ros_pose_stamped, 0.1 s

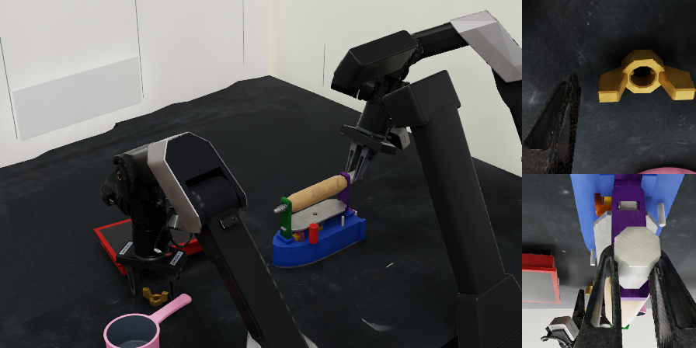R 322 -123 127, 4 44 -90, -100 7 -1, 20. L 404 288 23, 1 1 -100, -87 -49 -1, 67. Camera -491 881 843, 64 -60 -49, -68 -73 0
right_pose: {position: {x: 0.3225, y: -0.1229, z: 0.1274}, orientation: {x: -0.664, y: 0.712, z: 0.153, w: 0.168}}
right_gripper: {position: 0.0198}
left_pose: {position: {x: 0.4038, y: 0.2879, z: 0.0225}, orientation: {x: -0.864, y: 0.504, z: -0.003, w: 0.005}}
left_gripper: {position: 0.0668}

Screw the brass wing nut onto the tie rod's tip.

right_pose: {position: {x: 0.3224, y: -0.1229, z: 0.1275}, orientation: {x: -0.664, y: 0.712, z: 0.153, w: 0.168}}
right_gripper: {position: 0.0096}
left_pose: {position: {x: 0.4025, y: 0.2878, z: 0.0173}, orientation: {x: -0.864, y: 0.504, z: 0.001, w: 0.002}}
left_gripper: {position: 0.0301}
